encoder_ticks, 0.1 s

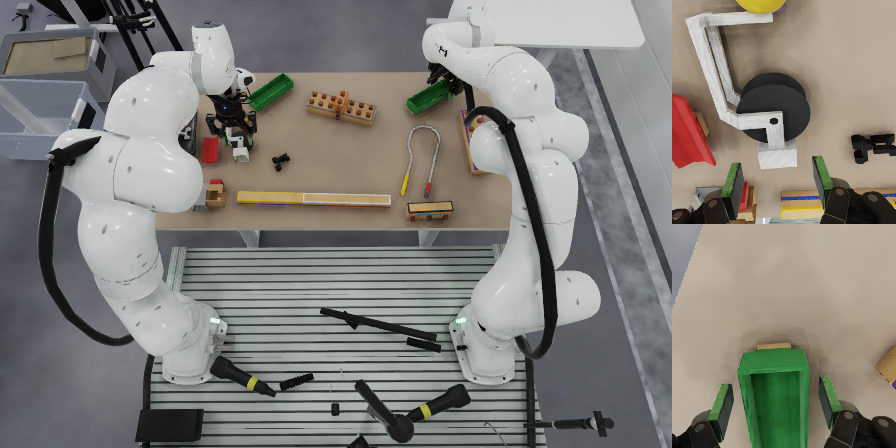R joints 8 45 -4 -70 3 114 62, 752 -346 28, 0 0 -100, -83 -55 0, 74. L joints -47 17 38 -111 -14 108 -4, 517 301 66, -27 -2 -96, 7 -100 0, 62. Camera -192 -1 1043, 41 1 -91, 0 -100 -1
2134,2557,2006,1254,2079,3347,2749,74,1519,2246,2486,780,1885,3277,1997,62

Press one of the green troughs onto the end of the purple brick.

2134,2562,2006,1249,2079,3357,2751,74,1519,2246,2486,780,1885,3277,1997,62
